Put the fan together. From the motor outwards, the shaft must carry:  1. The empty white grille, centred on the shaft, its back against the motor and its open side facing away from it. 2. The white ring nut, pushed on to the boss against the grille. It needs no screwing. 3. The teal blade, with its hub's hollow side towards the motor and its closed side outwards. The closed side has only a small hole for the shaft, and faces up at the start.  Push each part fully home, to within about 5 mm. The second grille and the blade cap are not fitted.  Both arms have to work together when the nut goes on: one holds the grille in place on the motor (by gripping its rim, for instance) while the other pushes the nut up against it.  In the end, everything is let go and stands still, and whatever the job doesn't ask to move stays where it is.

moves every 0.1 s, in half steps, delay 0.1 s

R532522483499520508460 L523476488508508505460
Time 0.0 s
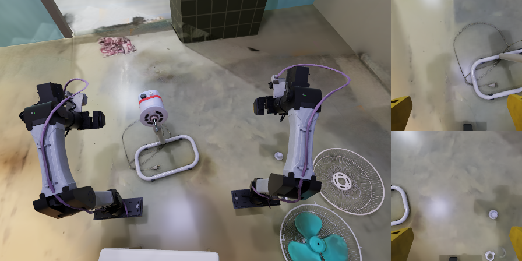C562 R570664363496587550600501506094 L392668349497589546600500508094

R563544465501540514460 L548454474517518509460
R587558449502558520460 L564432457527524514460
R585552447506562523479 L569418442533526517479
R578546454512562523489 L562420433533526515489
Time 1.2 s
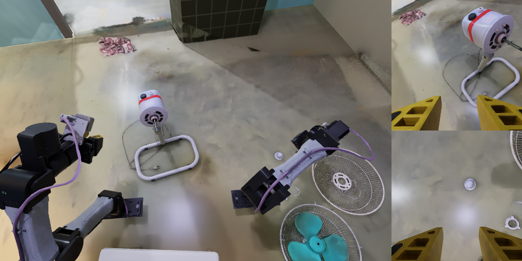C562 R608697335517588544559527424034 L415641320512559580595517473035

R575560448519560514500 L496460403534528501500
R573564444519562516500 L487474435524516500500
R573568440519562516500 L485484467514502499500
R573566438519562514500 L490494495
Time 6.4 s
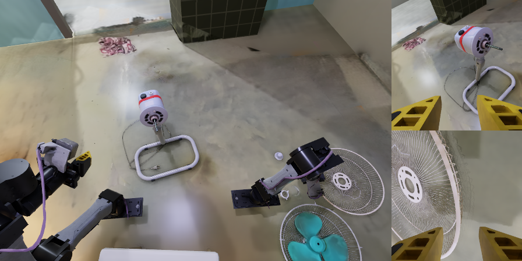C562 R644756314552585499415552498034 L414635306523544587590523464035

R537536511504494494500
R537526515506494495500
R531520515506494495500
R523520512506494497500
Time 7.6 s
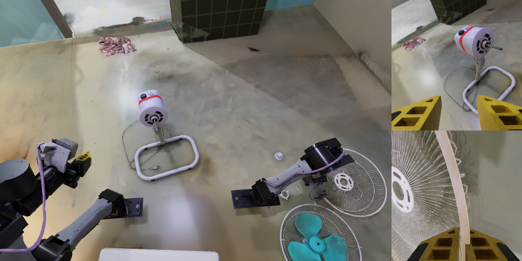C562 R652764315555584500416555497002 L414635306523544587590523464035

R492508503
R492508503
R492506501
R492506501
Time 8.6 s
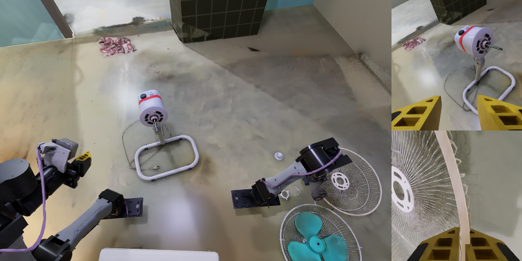C562 R647759315547588502412547495002 L414635306523544587590523464035

R536378501500504482499
R548406504500504476499
R548434502500504476499
R544446502500504478499
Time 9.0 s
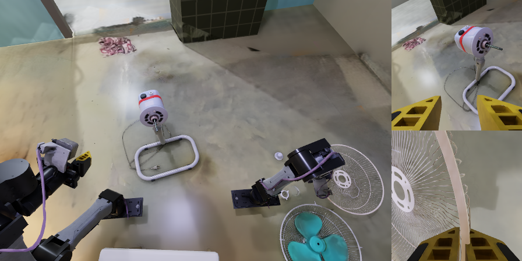C562 R645750315544590502410544496002 L414635306523544587590523464035

R548444502500504476499
R554440504500504472499
R556440505500504472499
R550446502500504474499
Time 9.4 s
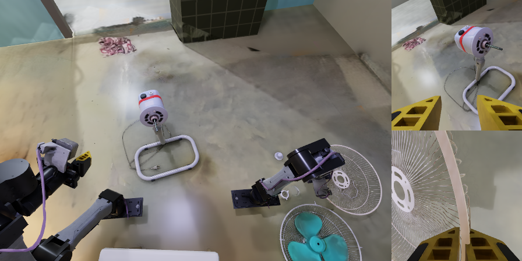C562 R645748315544590502410544496002 L414635306523544587590523464035

R538464501500504480499
R518484500499502490499
R504500496
R496506498
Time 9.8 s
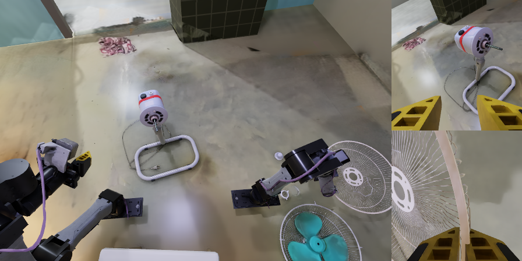C562 R652742316553585502415553498002 L414635306523544587590523464035

R496506500
R496506500
R496506500
R496506500
R496506500
R496506500
R496506500
R496506500
R490468505491484491499
R483430509483470483499
R471398516478458474499
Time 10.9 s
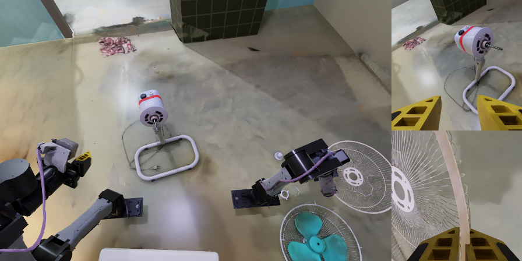C562 R651741315554584502416554495002 L414635306523544587590523464035

R464380525475452468499
R453388532475448466499
R439408531472448470499
R427424530470450471499
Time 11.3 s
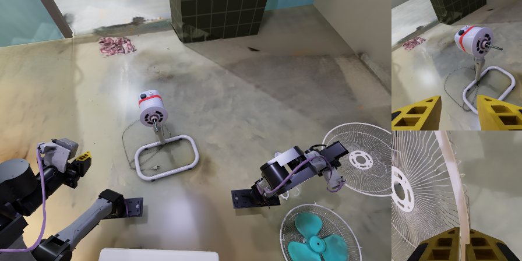C562 R647720320569572509432568472002 L414635306523544587590523464035

R425430530472450472499
R425430534474450470499
R427428534477452468499
R427428534477452466499
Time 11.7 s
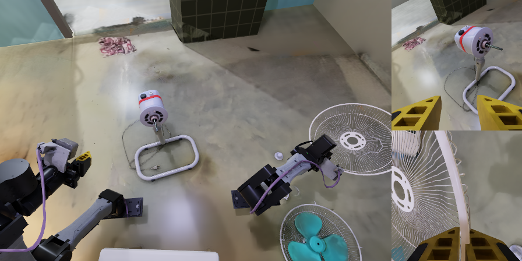C562 R636707326576562520455573448002 L414635306523544587590523464035

R425432534479452466499
R423436530479452466499
R423438528479454466499
R422440524481454466499
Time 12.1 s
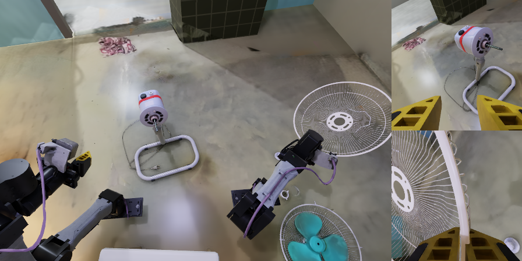C562 R624694332580549536485573434002 L414635306523544587590523464035

R422438522481454464499
R422432516485454465499
R425424514487454463499
R425418510489452463499
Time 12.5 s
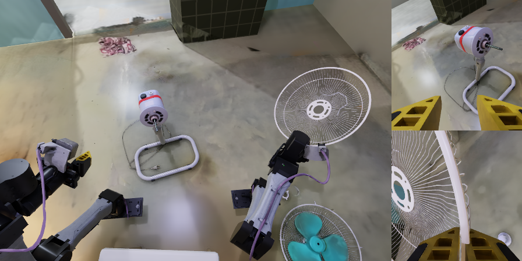C562 R610686335576540552516565426002 L414635306523544587590523464035

R425412508493452461499
R425414504495452461499
R426422502495452463499
R426430498495450465499
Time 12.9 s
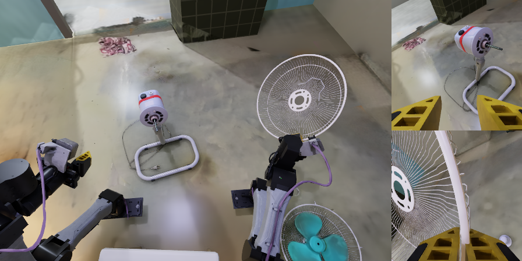C562 R598675336566529569548554431002 L414635306523544587590523464035

R428432494497452466499
R432432492499450468499
R432434492501450468499
R436438493501450470499
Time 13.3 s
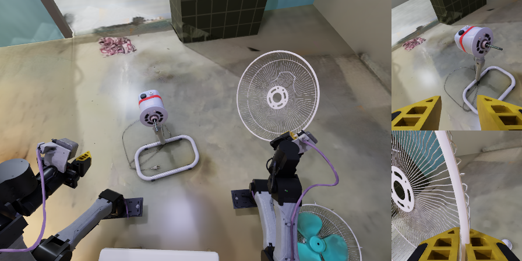C562 R587667335550524583574538445002 L414635306523544587590523464035

R430440494502446472499
R430444496502444474499
R430446496504444476499
R422446499506440478499
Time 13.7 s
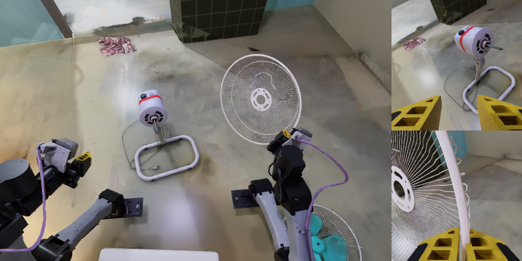C562 R578660334532520593591521464002 L414635306523544587590523464035

R415446503506436478499
R407448506506434478499
R403450508504432480499
R397454507504434480499
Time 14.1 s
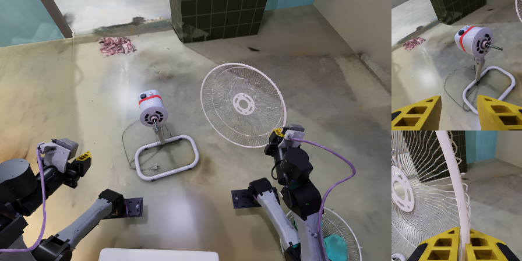C562 R568655334508519598599506491002 L414635306523544587590523464035

R393456505503434482499
R386454500505434482499
R382454496505436484499
R382454494505442484499
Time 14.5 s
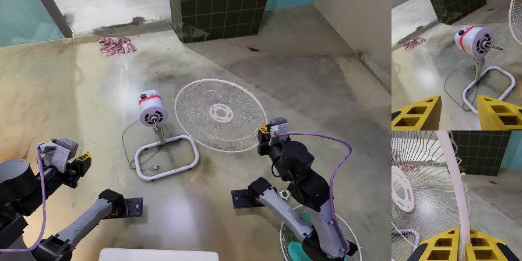C562 R551651334474522594596491528002 L414635306523544587590523464035

R398456497505456486499
R402460502505464486499
R386460495505456486499
R359462486503446486499
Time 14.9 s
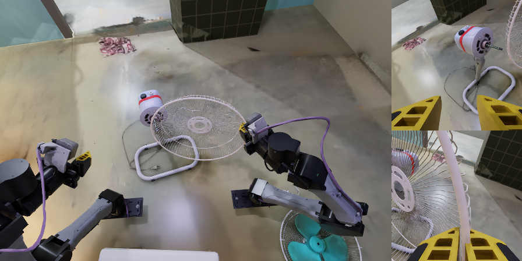C562 R534648334455529584582476552002 L414635306523544587590523464035

R345462483503444488499
R347466487501448490499
R352466492500452494499
R373466501502462498499
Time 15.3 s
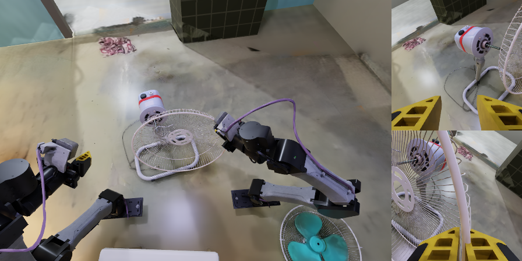C562 R513649334443541571561463570002 L414635306523544587590523464035

R385468506502466500499
R411466511501474506499
R428464516501478512499
R448466524501484516499
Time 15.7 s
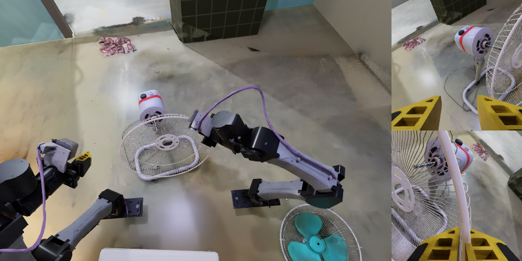C562 R497651338440549563547457577002 L414635306523544587590523464035

R460468527500488518499
R465466513500488520499
R468464499500488522499
R471462490500488522499
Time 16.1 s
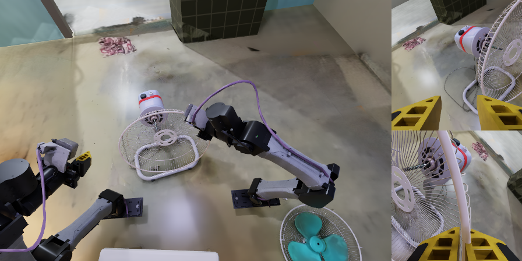C562 R495652343441550563545456577002 L414635306523544587590523464035

R473462488498488522499
R475464488498490522499
R477466490498490520499
R479468490498492520499
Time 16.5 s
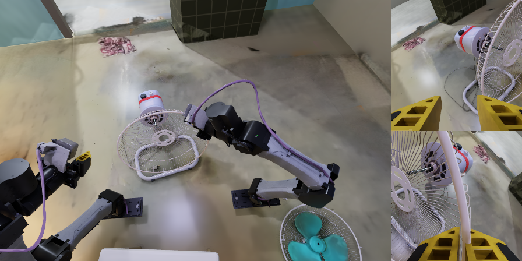C562 R493651343438548562544456578002 L414635306523544587590523464035

R485474493499496516499
R492484495497498510499
R498494498
hold
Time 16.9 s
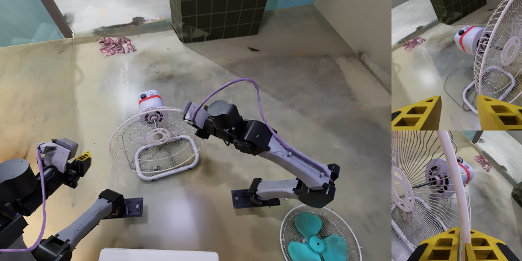C562 R491647342433544560545460580002 L414635306523544587590523464035

R502506500
R502506500
R502506500
R502506500
R502506500
R502506500
R502506500
R502506500
R501508506502502498499
R501512510
R499516514504502500499
R499520518506502500499
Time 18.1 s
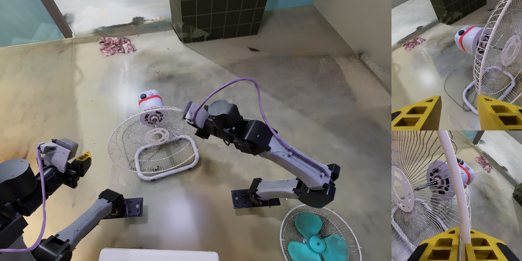C562 R491647342433543560546461580002 L414635306523544587590523464035

R496518524
R496508526506500500499
R492498529506500502499
R486500529506498502499
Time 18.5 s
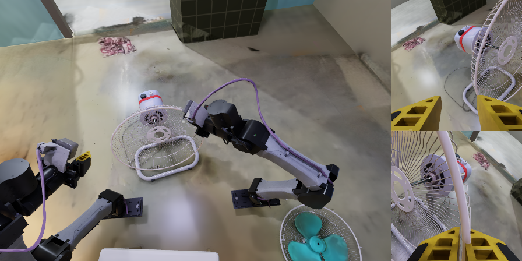C562 R492649345435544562548460578002 L414635306523544587590523464035

R479506530504496500499 L508502527499502508500
R479508532504494500499 L516504551499504514500
R479506538504494502499 L522508574498504520500
R477502540506494502499 L527508591498504524500
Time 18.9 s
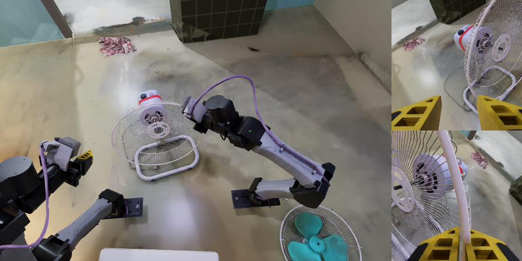C562 R490651351436544563549460578002 L415636308523545586589525463035

R477500534506492502499 L525508590500504524500
R478496526506492502499 L521504580504504522500
R482492519506492504499 L515502563506504521500
R485486511508492505499 L506494543507500515500
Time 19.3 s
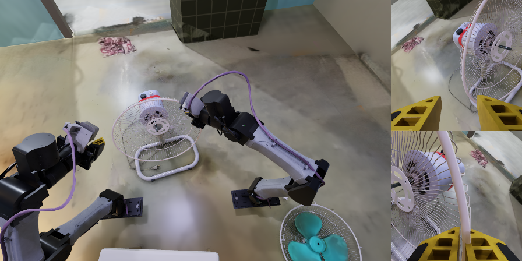C562 R489654356437545563549460578002 L419639320521550584585533459035

R487484509508492505499 L505496537505500512500
R487484509508492505499 L505500535503500510500
R487488509506494502499 L505504535503500510500
R489490509506494502499 L507506535501500510500
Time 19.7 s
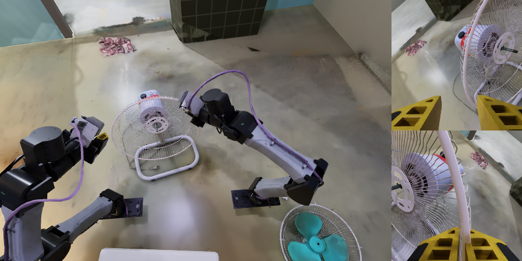C562 R488653357435544563548460578002 L421639324520550584582538458035

R489490507506494502499 L505504533501500510500
R491488507506494502499 L503504530501500508500
R489486507506494502499 L503504530501500508500
R489488507506494502499 L504504526501500508500
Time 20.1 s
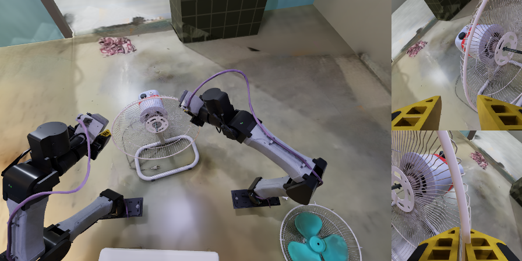C562 R488654358435544562548460578002 L422640328519550584581541458035

R490488505506494502499 L504502520500500506500
R492486503506494504499 L503502516
R492486503506496504499 L501502514
R492486503506496504499 L499500512
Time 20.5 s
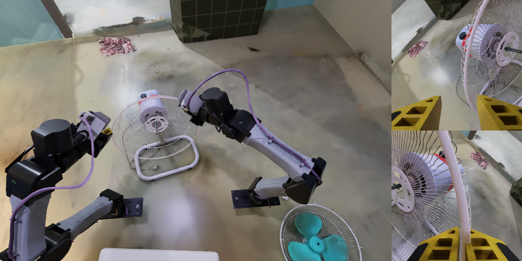C562 R487654359435544562548460578002 L422640329518551584580542457035

R494488501504496502499 L499500510
R494492501 L499500508
R498496500 L500500506
hold
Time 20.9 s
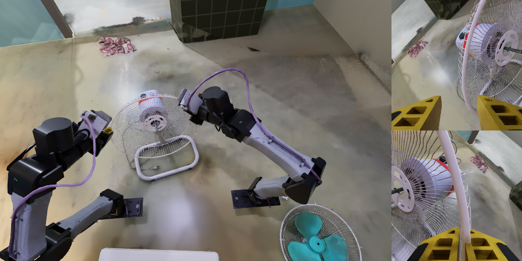C562 R486652359434542562547459578002 L422640330518551584580543457035

hold
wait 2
R500502506
R499504512
R497504516
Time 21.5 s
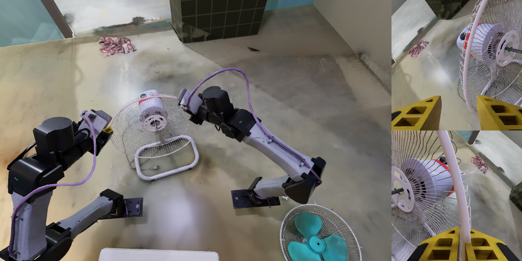C562 R486652359433542562547459578002 L422640331518551584580543457035

R495504518
R493502515
R491500513
R491498513
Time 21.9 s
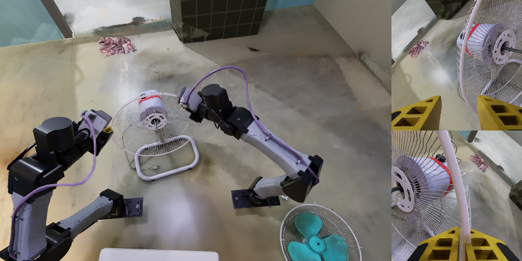C562 R486653362434543562547459578002 L422640331518551584580543457035

R491498513
R495498510
R496498504
hold
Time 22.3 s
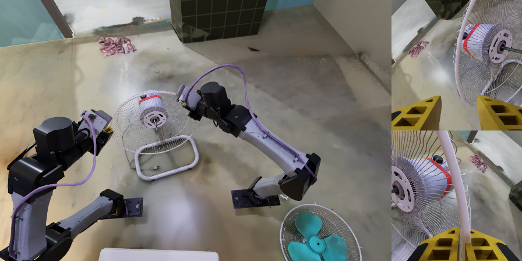C562 R485653364434542562547459578002 L422640331518551584580543457035

R496498500
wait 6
R500502502 L502514522
R500504504 L504526545
R500504504 L509534561
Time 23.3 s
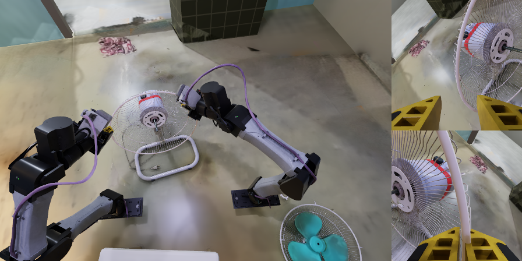C562 R485653364433542562547459578002 L421642332515552584580543459035

R502504504 L519526562502508496500
R502504502 L522508546506510497500
R502504502 L521502540506510495500
R502504500 L519500534508508495500
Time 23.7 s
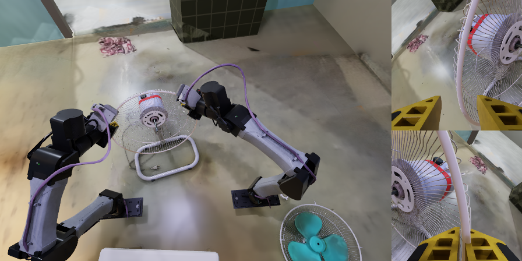C562 R485653365433542562547459578002 L422649341514554583580543459035

R502504500 L517504532506506497500
R502504500 L516506529504506498500
R502504500 L516502525504506498500
R500504500 L514500521504506496500
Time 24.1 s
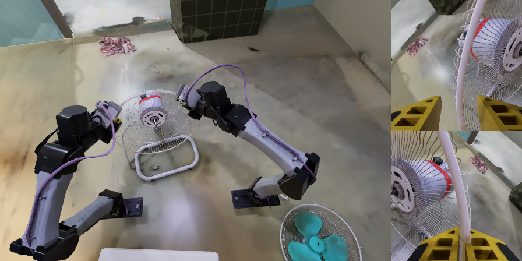C562 R485653365433542562547459578002 L423650346515553584580543458035

L513500517504506496500
L511500517504504496500
L511502517
L511502515
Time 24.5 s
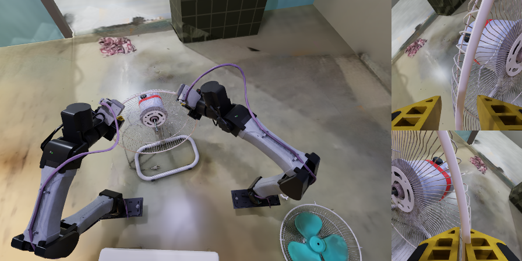C562 R485653365433542562547459578002 L424652349516553583580543458035

L509498509
L508496505
L506496502
L506496502
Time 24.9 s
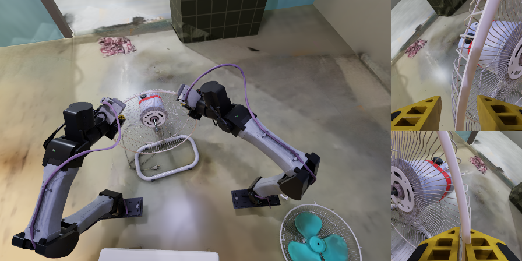C562 R485653365433542562547459578002 L425653350516552584580543458035

L506498500500504498465
L504500500500504500465
L502500500500502500487
R502504500
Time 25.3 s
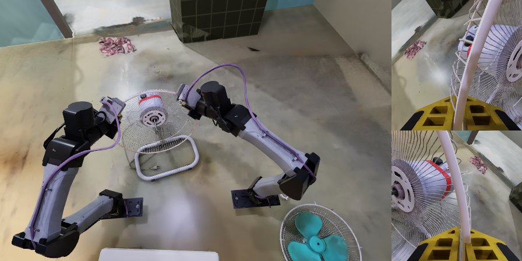C562 R485653365433542562547460578002 L425652351517551584581541458004

hold
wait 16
R502504500500500498533
R502502500500500500533
R502504500500500498521 L496502498
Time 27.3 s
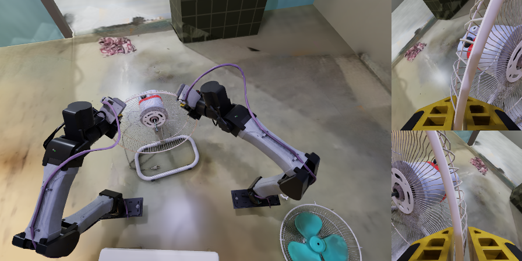C562 R484652365432540562547460578023 L426652351518551584578544456004

R504512498 L494500500497490492497
R504512498496502496500 L494502500497490492497
R504512498 L494502500497490492497
R524500480 L496502500497490492497
R544488459 L496502500497492492497
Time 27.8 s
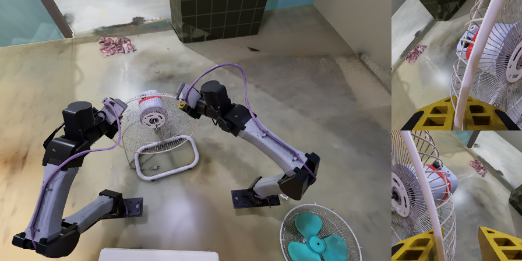C562 R484652365432539562547460578033 L426652351519551584576546455004

R565480443492506499536 L496500500497492492497
R576480436488510501536 L496498500499494494497
R591504445469524507519 L498496502
R602532454453536514500 L498496502
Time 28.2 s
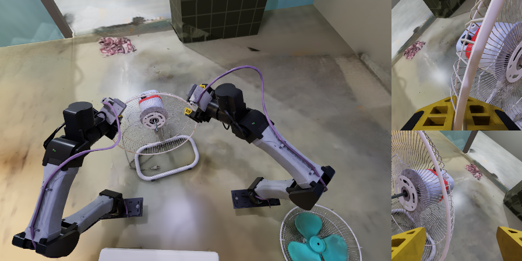C562 R494643356431534564551460576069 L425653350518553583579542456004

R617564470442546517500 L500494502
R626584478438552517500 L500494502
R628598483436556517500 L500494502
R624604484438558517500 L500494502
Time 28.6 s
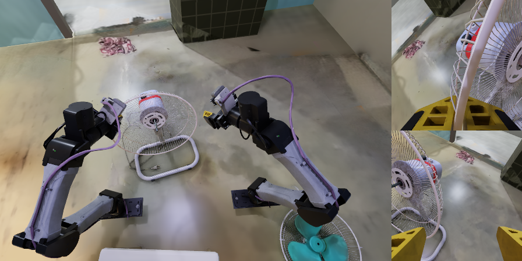C562 R514645352442540572571481568069 L425653350518553583580542457004

R618616480438558517500 L500494502
R614620477440556517500 L500494502
R609622471442556517500 L500494502
R601622466444554517500 L500494502
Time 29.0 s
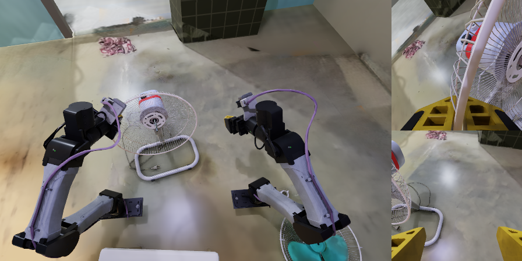C562 R536658351464552577591502541069 L425653350518553583580542457004

R592620461446554520500 L500494502
R588620459448554520500 L500494502
R584620457448556520500 L500494502
R582616455452556522500 L500494502
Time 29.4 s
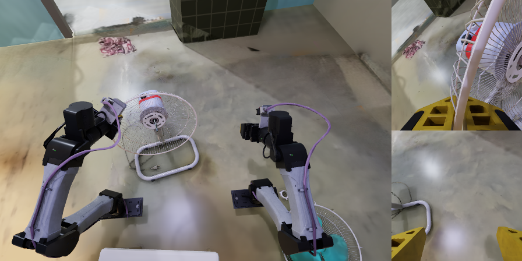C562 R555674347485565574599515507069 L425653350518553583580542457004

R578612450454556522500 L500496502
R575610448458556523500 L500496502
R569606446460556525500 L500496502
R567602445462556525500 L500496502
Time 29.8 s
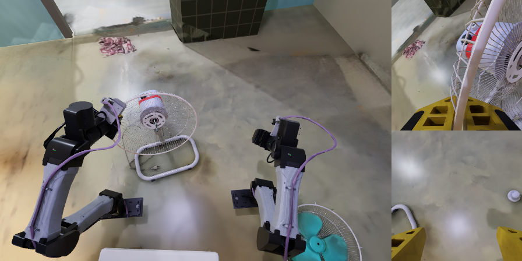C562 R571690341504577563593521469069 L425653350517553583580542457004

R567598443462556525500 L500496502
R563600443464556527500 L500496502
R561602437464558527500 L500496502
R562598435466558527500 L500496502
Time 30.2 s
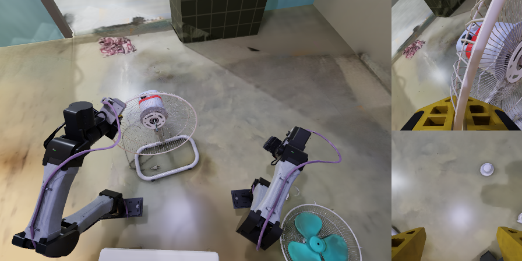C562 R585705333515587546574521436069 L425653350517553583580542457004

R564594435470558526500 L500496502
R566592431472560524500 L500496502
R560596427472560524500 L500496500
R556596424474560524500 L500496500
